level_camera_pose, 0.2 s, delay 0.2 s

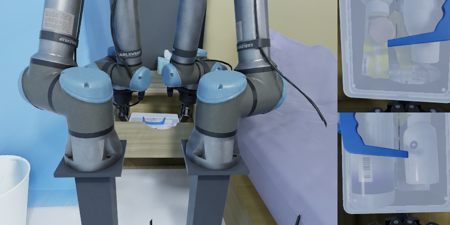R 71 455 904, -15 99 1, 1 -1 100, 0. L -162 454 897, 6 99 10, 1 10 -99, 0. Camera 376, 2 40 92, 100 -4 0
R518614476485599501501499600000 L460614474506599510501510401000

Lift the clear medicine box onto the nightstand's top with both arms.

R517606476484599502500499600000 L461606475507599511501511401000
